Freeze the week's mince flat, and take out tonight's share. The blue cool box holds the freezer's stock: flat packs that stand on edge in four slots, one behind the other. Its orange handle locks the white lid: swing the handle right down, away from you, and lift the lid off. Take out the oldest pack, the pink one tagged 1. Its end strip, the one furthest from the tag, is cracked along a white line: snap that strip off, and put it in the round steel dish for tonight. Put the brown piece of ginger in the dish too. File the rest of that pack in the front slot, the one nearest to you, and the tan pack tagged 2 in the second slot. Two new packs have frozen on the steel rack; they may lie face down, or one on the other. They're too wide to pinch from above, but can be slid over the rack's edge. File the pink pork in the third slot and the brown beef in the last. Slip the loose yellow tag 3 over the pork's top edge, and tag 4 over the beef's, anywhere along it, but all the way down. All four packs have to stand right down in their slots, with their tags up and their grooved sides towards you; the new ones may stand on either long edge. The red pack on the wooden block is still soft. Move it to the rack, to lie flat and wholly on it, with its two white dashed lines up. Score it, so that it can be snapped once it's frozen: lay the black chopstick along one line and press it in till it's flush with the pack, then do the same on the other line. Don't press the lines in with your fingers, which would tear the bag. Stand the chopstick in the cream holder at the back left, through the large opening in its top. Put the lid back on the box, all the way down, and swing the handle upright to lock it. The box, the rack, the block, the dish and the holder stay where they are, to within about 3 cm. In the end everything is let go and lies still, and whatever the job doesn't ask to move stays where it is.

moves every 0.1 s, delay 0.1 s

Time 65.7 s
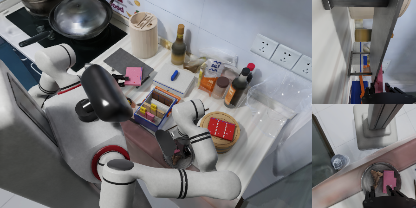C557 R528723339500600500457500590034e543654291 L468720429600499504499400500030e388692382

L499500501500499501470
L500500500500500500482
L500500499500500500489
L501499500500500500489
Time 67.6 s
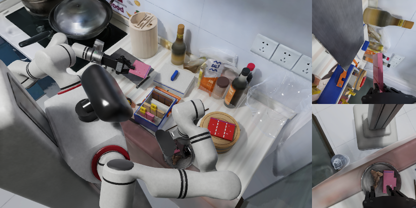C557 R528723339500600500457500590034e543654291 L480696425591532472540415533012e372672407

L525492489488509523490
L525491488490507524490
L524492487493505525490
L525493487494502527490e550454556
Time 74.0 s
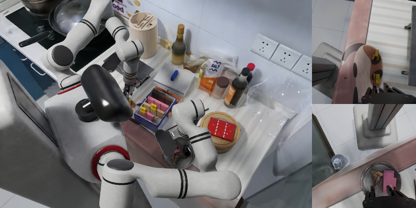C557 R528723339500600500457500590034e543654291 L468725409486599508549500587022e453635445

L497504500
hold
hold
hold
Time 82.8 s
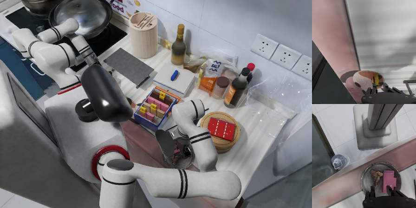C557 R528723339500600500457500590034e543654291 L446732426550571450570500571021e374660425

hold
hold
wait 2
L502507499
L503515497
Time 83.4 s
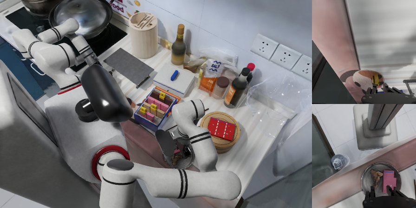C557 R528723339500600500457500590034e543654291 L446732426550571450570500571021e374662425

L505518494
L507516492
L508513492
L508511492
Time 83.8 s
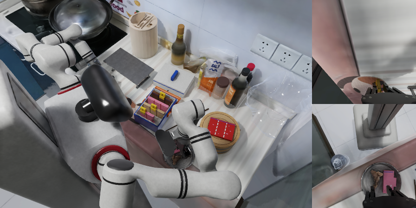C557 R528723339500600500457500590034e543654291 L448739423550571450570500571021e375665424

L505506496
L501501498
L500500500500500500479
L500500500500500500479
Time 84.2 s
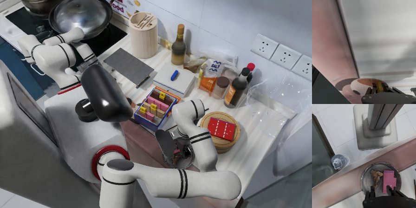C557 R528723339500600500457500590034e543654291 L450740422550570450570500571011e376666424

L500500500500500500490
L500500500500500500493
L500500500500500500493
L500500500500500500493
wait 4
R510490507503495499529 L500485500
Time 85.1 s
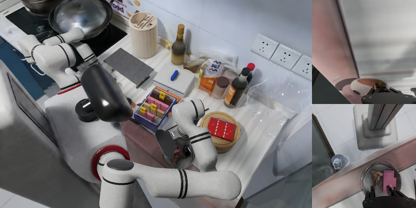C557 R528723339500600500457500590034e543653290 L450740422550570450570500571008e375665424

R520481515506489498529 L500470500501501499493
R530473522508487496519 L503464500510512491493
R533470524508485495500 L506465499518522484493
R537474527508484494500 L509468499521526480493
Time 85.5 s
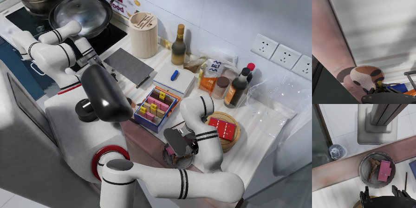C557 R538714347504599510439494579062e544649289 L452727422551571452580481557008e373662424

R539479529509484494500 L509473499523528479493
R542487531509484493500 L510475498523529480493
R543493531508485493500 L511475497523529480493e504510500
R542498531507486493500 L515477496524529479493e507514500
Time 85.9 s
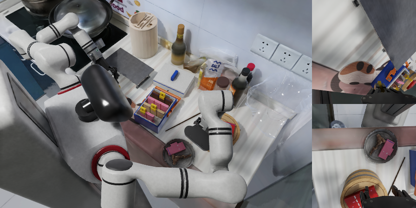C557 R555708359509597523420493560062e544645290 L456716422553571454582443506008e374661424

R541500532507486493500 L517480494525529479493
R539501531507486493500 L521483492525529480493
R537501529506487492500 L525486490525529480493
R528501522504491494500 L531491487525529480493
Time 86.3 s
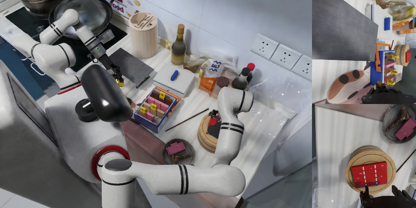C557 R572708371513593535409498541062e544646294 L465709419555571457552430451008e378667426

R519500517504493496500 L535494485525529480493
R509500510502496498500 L538496483526529481493e531523511
R502500504 L540497482526529481493e535523511
R499499502 L540497481526530481493
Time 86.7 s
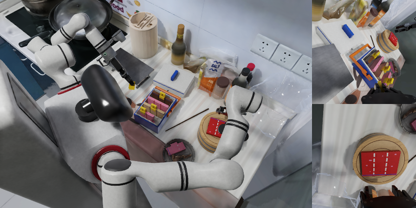C557 R577708375514591538406500535062e544646297 L480707412558571460504449414008e389674430

L540497482526529481493
L538501483525527483493
L535505483524526484493
L525511487517519489493
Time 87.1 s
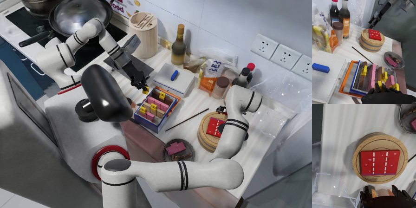C557 R577708375514591538406500535062e544646297 L493708406559571463462484409008e400679434

L515516491511511493493
L507511496505505497493
L502503498
hold
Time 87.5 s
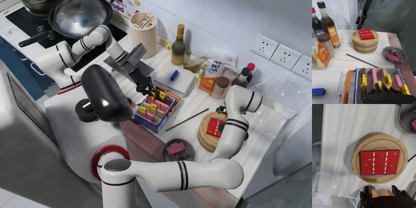C557 R577708375514591538406500535062e544646297 L499712403560571464448500414008e405682432

hold
hold
L500505500
L500509500
L499511500
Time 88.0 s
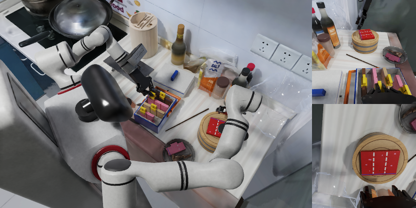C557 R577708375514591538406500535062e544646297 L499714403560571463448500415008e405683431

L499510500
L499509500
L500509500
L500506501
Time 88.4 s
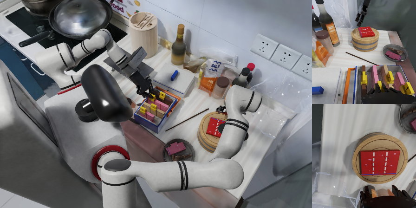C557 R577708375514591538406500535062e544646297 L499717403560571463448500415008e403684429

L499502501
L499500500500500500515
L500500500500500500515
L500500500500500500512
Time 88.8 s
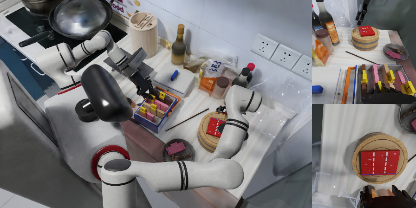C557 R577708375514591538406500535062e544646297 L499718403560571463448500415019e403685429

hold
hold
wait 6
R500509506 L497485502
R500518513 L494469503
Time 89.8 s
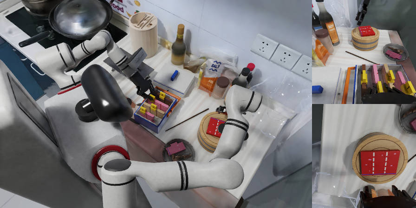C557 R577709376514591538406500535062e544647298 L498716403560571463449499414021e403683430

R499523511 L495468503
R499523507 L495475503
R500522501 L497487502
R501518499 L499496501
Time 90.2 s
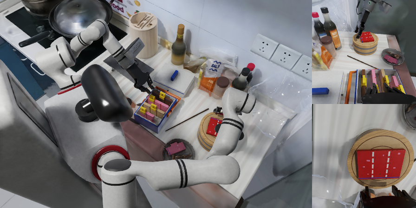C557 R577718379514591538406500535062e543651299 L497705404560571464448500414021e404679436

R499510491500503500500
R498504484500506500500
R500501479499510500500
R501501478499514500500
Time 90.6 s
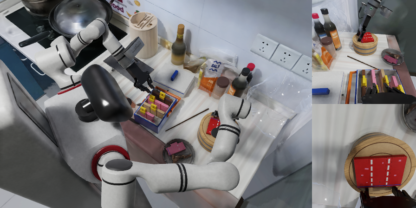C557 R575721375516591537410499543062e543653295 L496705404560571463448500415021e404678436

R500501478499515499500
R500501478499515499500
R499501478499515499500
R498501479499515499500
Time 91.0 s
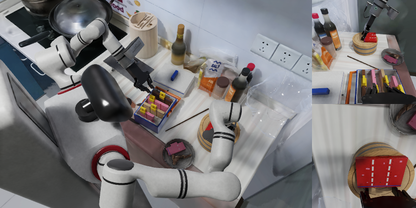C557 R574720367524591532421499562062e543654290 L496705404560571463448500415021e404678436

R497501480499513499500
R498501482500512499500
R500501488500507500500
R501501494
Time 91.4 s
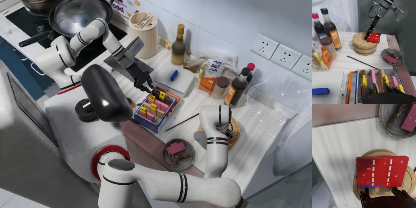C557 R573721362530591528432499573062e543655287 L496705404560571463448500415021e404678436

R501500498
hold
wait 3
R502485500501499499500
R503471502501496497500
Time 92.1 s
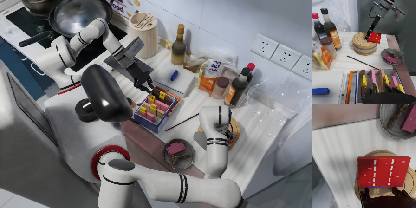C557 R573719361529591528432499573062e542654284 L496705404560571463448500415021e404678436

R499465499504485490500
R491467493506476485500
R491479482506474482500
R492485480506474479500
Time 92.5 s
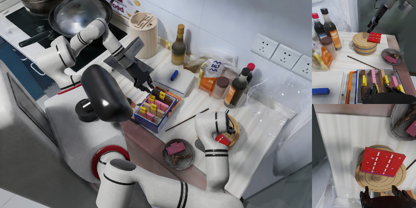C557 R570706360535582545413510549062e539652270 L496705404560571463448500415021e404678436

R492496476506476478500
R493502475506477477500
R493508472505480476468
R492508473506480475468
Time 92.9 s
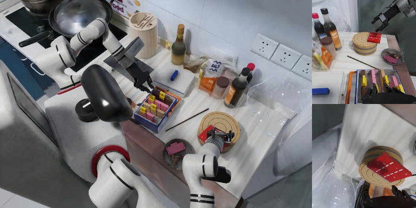C557 R566705350541564565410540517052e523655245 L496705404560571463448500415021e404678436

R490509473505481474479
R493508472506484473495
R492507473506486471500
R492505473505487470500
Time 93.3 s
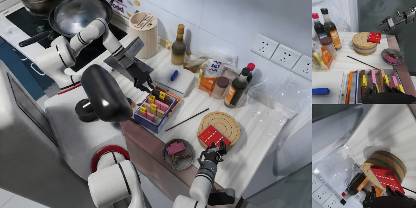C557 R563709340543541580432573500031e505653232 L496705404560571463448500415021e404678436

R490507478505487468500
R492509482505488467500
R494516493505490469500
R498521502506492470500
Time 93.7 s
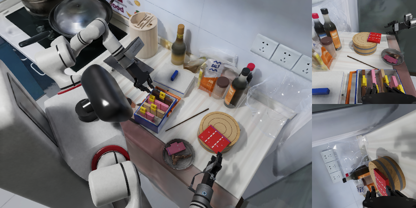C557 R561715330543517589474596495031e499661233 L496705404560571463448500415021e404678436

R500517509506494476500
R499513512505496483500
R499504509503498491500e511517517
R498499506502499498500e508503506
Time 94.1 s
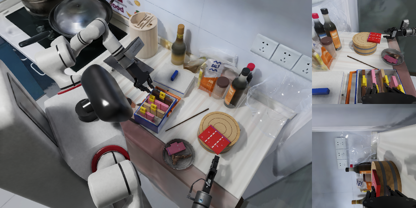C557 R561722333541501591500600499031e500676241 L496705404560571463448500415021e404678436

R500497502
hold
R499499501
R499498502
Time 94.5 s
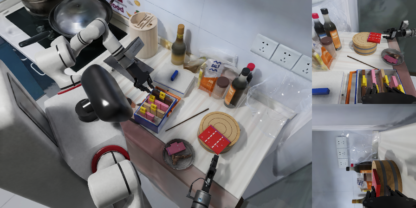C557 R562721333541501591500600499031e501677242 L496705404560571463448500415021e404678436

hold
hold
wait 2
R504500510
R509500520
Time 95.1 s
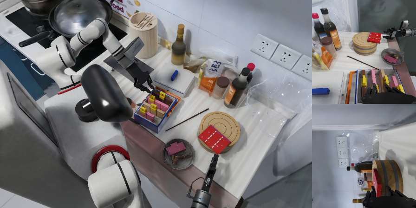C557 R562721334540501592500600499031e502677243 L496705404560571463448500415021e404678436

R511499523
R511499521
R506499512
R502499503
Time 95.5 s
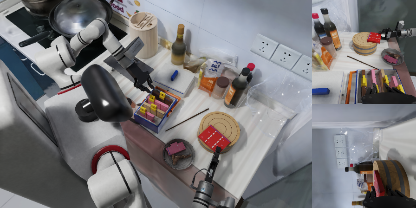C557 R565721343540500592500600500031e505679246 L496705404560571463448500415021e404678436

R501500499500500500469e504498500
R501500499500500500469e504498500
R502499499500500499482
R501499499500500499489
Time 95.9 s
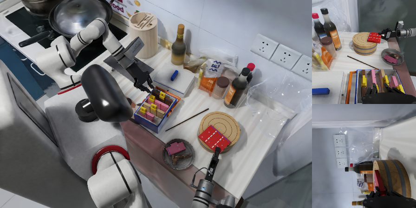C557 R566721342540500592499600500012e506679246 L496705404560571463448500415021e404678436

R500499500500500500489
R500499500500500500489
hold
hold
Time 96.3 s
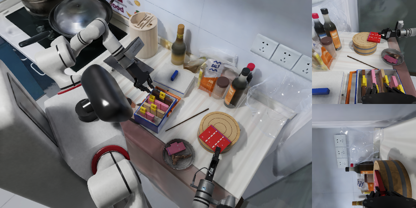C557 R566721342540500592500600500012e506678245 L496705404560571463448500415021e404679435

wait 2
R499487502 L506498498492489498509
R499474503 L512495496484478497509
R494471516500502500490 L515494495477475497506
R489477528499503500490 L516492495473477496500
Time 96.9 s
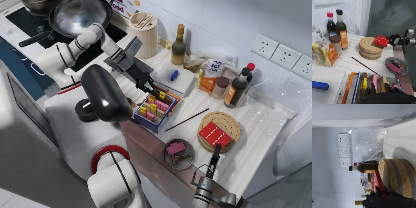C557 R565712346541500591501600500012e504677243 L500704403571562466470482406029e400685426

R482478540500503501490 L516492495471477494500
R483478545500504501490 L517492495470477493500
R480478549501503502490 L517493494470478493500
R480479548501503502490 L517493496470478492500
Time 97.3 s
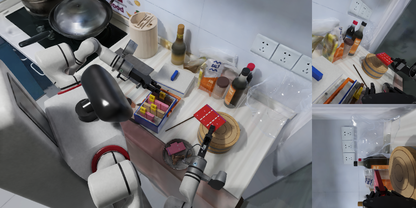C557 R557702364544500590501600499012e496683246 L507700401586541469496445417030e397694404

R479485548501503502490 L517493497470477493500
R477489547501502502490 L518494498469477494500e498499436
R482495537 L519494499469479493500e495492449
R487496527502501501490 L518498501469480494500
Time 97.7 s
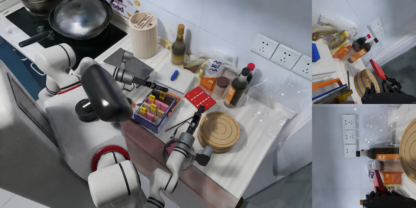C557 R548698382547501589500600499012e486694258 L515697399597520484510414450030e396696381

R493500513 L519500503468484492500
R498500504 L519501503469487489500e493495493
L515502503475491491500e496498501
L510502501481495493500
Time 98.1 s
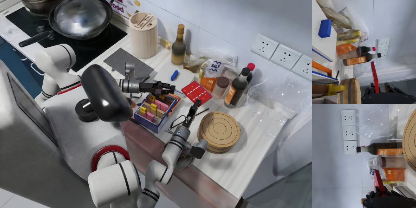C557 R547698385547500588499600500012e483697264 L523698399600504497504400492030e395694372

L506499501491497496500
L502498500497499499500e499500503
Le498500504
hold
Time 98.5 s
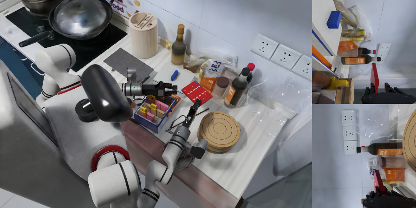C557 R547698385547500588499600500012e483697264 L524698400600501499501400500030e395694373

hold
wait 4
L509500500
L518500499
L522500498
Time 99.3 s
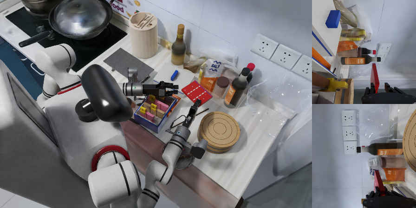C557 R547698385547500588499600500012e483697264 L527698400600501500501400501030e396695376

L522500498e510509525
L519500498e508507525
L516500498
L509501499
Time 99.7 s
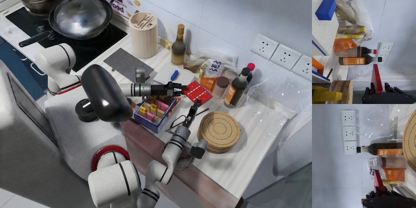C557 R547698385547500588499600500012e483697264 L535698399600500499500400501030e400698382

L503501500e501501506
L500501501501499500470e498500505
L500501500501500500470
L500501500500500500483
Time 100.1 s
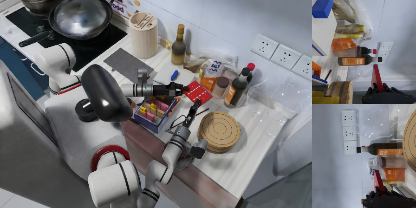C557 R547698385547500588499600501012e483697264 L536698399600500500500400500012e401699385

L500501500500500500489
L500501500500500500489
L500501500500500500489
L500500500
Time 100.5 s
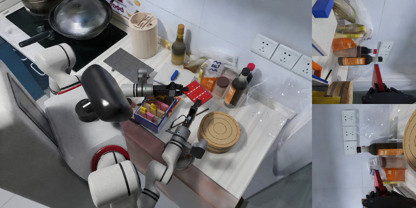C557 R547698385547500588499600500012e483697264 L536698399600500500500400500012e401699385

hold
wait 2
R500500500499500500517
R500500500499500500517
R500500500500500499514
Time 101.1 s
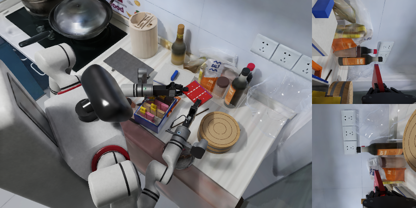C557 R547698385547500588499600500025e483697264 L536698399600500500500400500012e401699385

hold
hold
hold
hold
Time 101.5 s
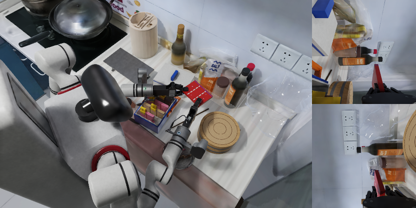C557 R547698385547500588500600500027e482696262 L536698399600500500500400500012e401699385

R493500489
R487500477
R496503466 Le496499515
R505505461 Le495499520
R516507457 L485500512500499500490
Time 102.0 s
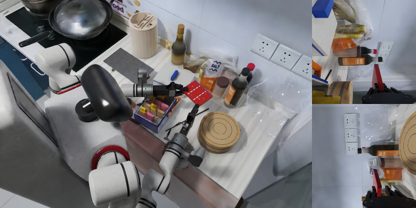C557 R545698373547500588500600500027e483690253 L536698399600500500500400499012e399698386

R524509455 L471499523500497500490
R528509456 L460501534498495501490
R526506459 L456501534498496501490e470484493
R520504469 L454503535499496501490
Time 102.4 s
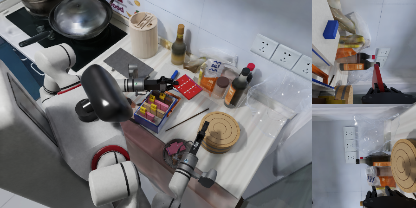C557 R555702356547500588499600500027e491680241 L521697410600500504500400499012e391694382

R515503478 L453503532499496500490
R507500489 L452506530499496500490
R502500496 L451509529498496500490
L450511526499496500490
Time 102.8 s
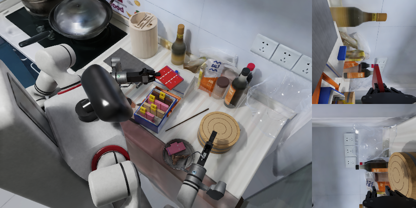C557 R559703350547500588500600500027e494675238 L501699422600500509500400499012e383688377

L450511524499497500490
L450512524498497500490e485487503
L450512525499496500490
L451512525500496500490
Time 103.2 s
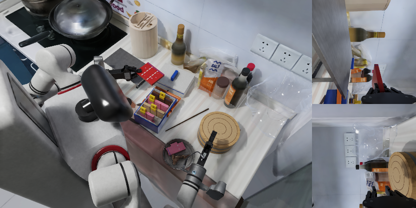C557 R559703350547500588500600500027e494675238 L480704431599500514500400500012e378683376

L451512525500496500490
L451512525499497500490
L452511526499497500490
L463513523501497500490e500503520
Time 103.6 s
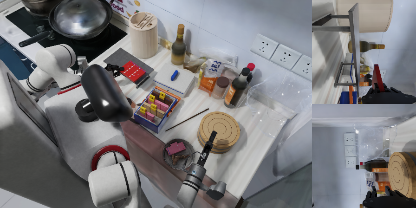C557 R559703350547500588500600500027e494675238 L458710439598500518500400501012e376682380

L473516520e504507521
L490518513
L501518510
L505515507
